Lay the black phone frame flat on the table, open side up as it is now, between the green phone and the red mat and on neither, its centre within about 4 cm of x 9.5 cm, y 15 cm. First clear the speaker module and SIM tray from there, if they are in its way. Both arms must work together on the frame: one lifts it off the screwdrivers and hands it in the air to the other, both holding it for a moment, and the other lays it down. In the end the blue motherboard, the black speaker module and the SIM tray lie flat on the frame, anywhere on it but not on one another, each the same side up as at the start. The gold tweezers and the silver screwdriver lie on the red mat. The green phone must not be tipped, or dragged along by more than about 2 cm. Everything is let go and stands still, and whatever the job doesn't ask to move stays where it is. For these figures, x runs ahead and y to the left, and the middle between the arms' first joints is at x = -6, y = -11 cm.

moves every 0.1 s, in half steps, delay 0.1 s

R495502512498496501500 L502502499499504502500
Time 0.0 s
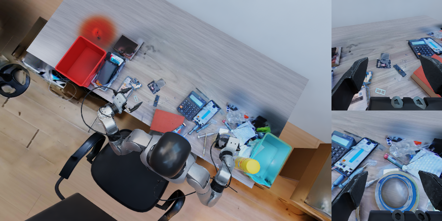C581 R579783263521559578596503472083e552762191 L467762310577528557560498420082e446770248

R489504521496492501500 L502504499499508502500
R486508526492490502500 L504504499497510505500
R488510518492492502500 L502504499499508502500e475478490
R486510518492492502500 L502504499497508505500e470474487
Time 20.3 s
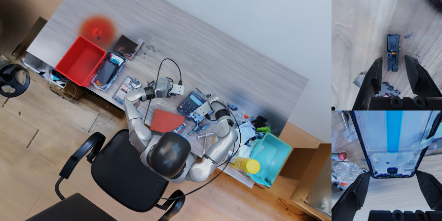C581 R566792302516598510445501583073e561718261 L506804321515599498483500401034e464746302

R473498499501530498490 L500472494
R477500498501526498490 L502472485497498488514
R479498499501524498490 L504472476495498483514
R477498500501524498490 L503472472496496478507
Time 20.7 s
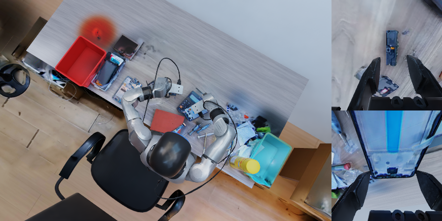C581 R561792302520598508460501591073e559717263 L505801321518598498485501401044e461744301

R479498499501522498490 L507470473496496478500
R481500499501522498490 L507472473498496476514
R479498499501524498490 L507472471497496474514
R479498499499524498490 L504474470497496474508
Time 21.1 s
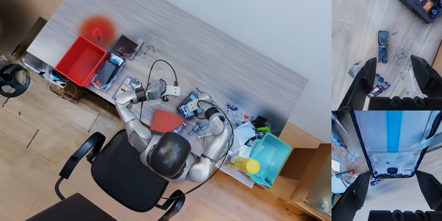C581 R557791302523597506472501596073e555717264 L504798316529596498489501401057e454744298

R482498501499522498490 L509472473497498474500
R490498503502516499490 L511478480499500480500
R492498502502514499490 L510478483499500482514
R492498500502512499490 L506478484500498484514
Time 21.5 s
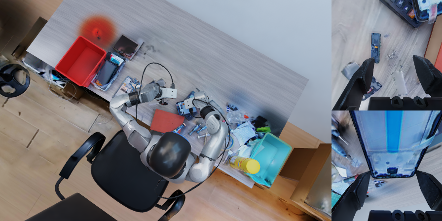C581 R554791302524597503483501599073e552718266 L504795312541591497492501400064e448744294

R490498501501512498490 L504478482498498484508
R492498500501512498490 L506478482498500484500
R492500500499512498490 L506480484498500486500
R494498502499510498490 L506482484498500486500
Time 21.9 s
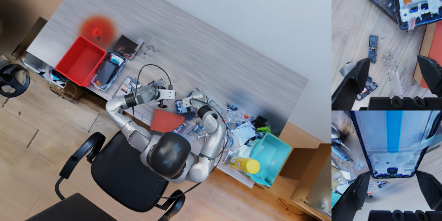C581 R552791302525597502490501599073e550719267 L503793310548588498494501400075e444743291

R494498502502508499490 L505484486499498488500
R496500501502508499490 L503486487499498488500
R496500501502508499490 L505486488499500490500
L506488490498500492500
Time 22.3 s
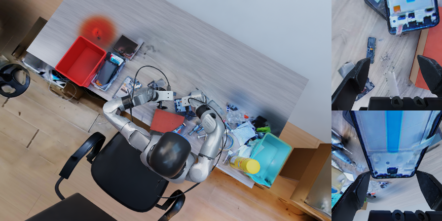C581 R550791302526597501496501600073e549719267 L503791308553585499496502400075e441742289

R498500501 L504488491498500494507
R498500501499504498490 L501490489497500495507
R496500501 L501488487498500492500
R498500501499506498490 L503488489498500492500
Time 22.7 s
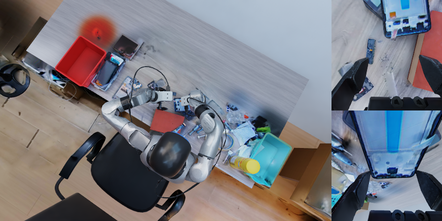C581 R550791302526597500497501600073e548719267 L503790307555583499496502400081e440742288

R498500501500506500490 L503486489498500492500e491504490
R498500501502506499490 L503486489498500492500
R498500501502506499490 L501486489498500494500
R498500499 L500486492498500494500
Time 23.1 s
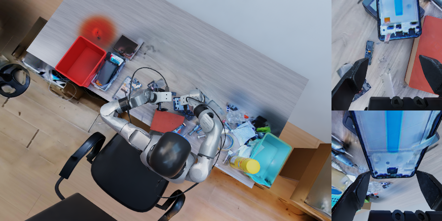C581 R549791302526596499501501600073e547720268 L503788306559581499497501400081e439742286

R498502499500504500490 L500490492
L502494491
L504494493
L502498493
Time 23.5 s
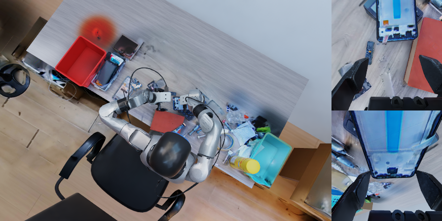C581 R549791302526596499503500600073e547720268 L503787306560580500498502400081e438742285

L500498494
L500498494
L500498494
L501500496
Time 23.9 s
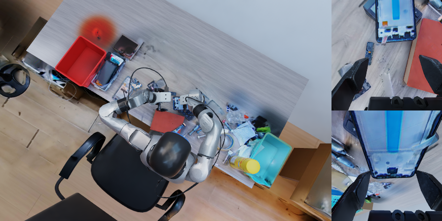C581 R549791302526597499503500600073e547720268 L503786305560580499497501400081e438741285

hold
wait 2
L507504496499500502500
L513508494497498505500
L519512493496496507500
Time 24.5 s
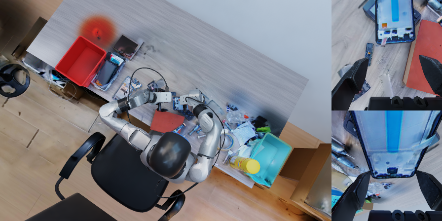C581 R549791302526597499503500600073e547720268 L504786305560580499497501400081e438742286

L518516489494496510500
L518514489494498508500
L514514490494498508500
L513514493494498508500
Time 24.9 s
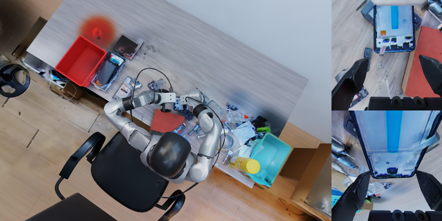C581 R549791302526597499503500600073e547720268 L509787304558581498498499400081e443745289

L505510497495498505500
L506508498
L510506499
L512506499
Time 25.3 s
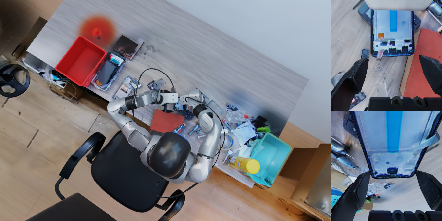C581 R549791302526596499503500600073e547720268 L510788304556583497499497400081e445747291

L510506499
L510504499
L513502501
L510504499
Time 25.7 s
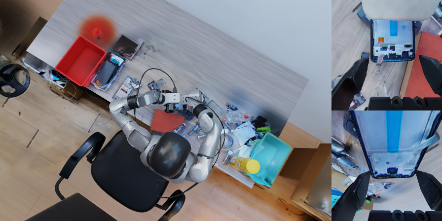C581 R549791302526596499503500600073e547720268 L513789304556583497499497400081e448749292

L510504499
L510504499
L510502499
L510502499
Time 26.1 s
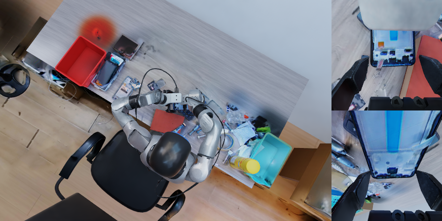C581 R549791302526596499503500600073e547720268 L515789304556583497499497400081e450750293

L511502501
L510502499
L510502499
L510502499
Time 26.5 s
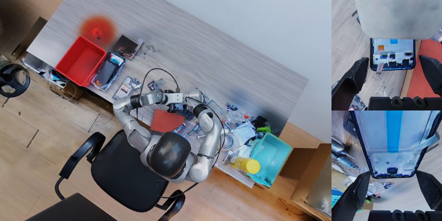C581 R549791302526596499503500600073e547720268 L516789303556583497499497400081e451750294

L506502500501500502476
L502502499501500502476
L502502499501500502483
L501502498500500500484
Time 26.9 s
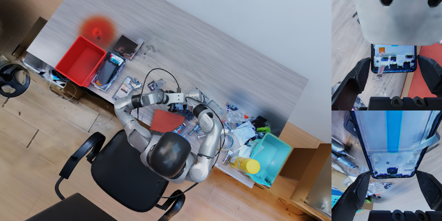C581 R549791302526597498503501600073e547720268 L517789304556583498500497400074e452751294

L502502499500500500484
hold
hold
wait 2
R498498501500500500514
